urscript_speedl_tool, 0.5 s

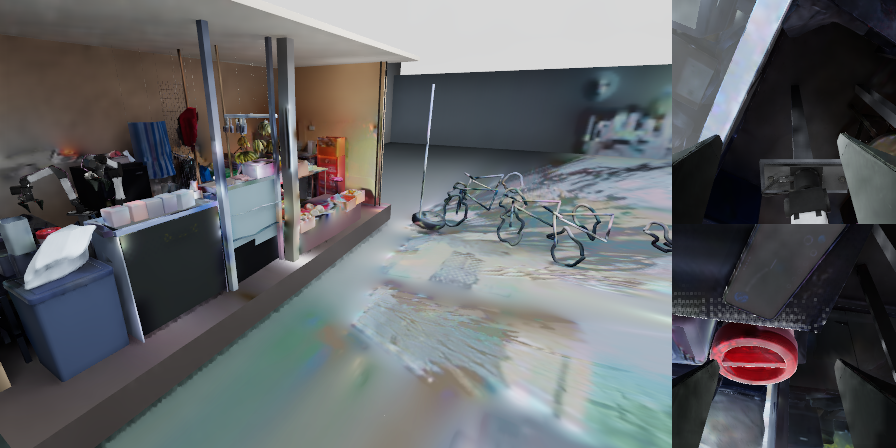R -2581 873 2699, 1 100 -4, 37 3 93, 87. L -1914 671 2620, -1 89 -45, -100 2 6, 87. Camera 1245, 0 35 94, 100 0 0

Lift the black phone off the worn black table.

speedl(in_tool([0.030, -0.004, 0.112, -0.18, -0.12, 0.76]), a=5) # right
rq_move(0) # right
speedl(in_tool([0.000, 0.000, 0.000, 0.00, 0.00, 0.00]), a=5) # left
rq_move(0) # left
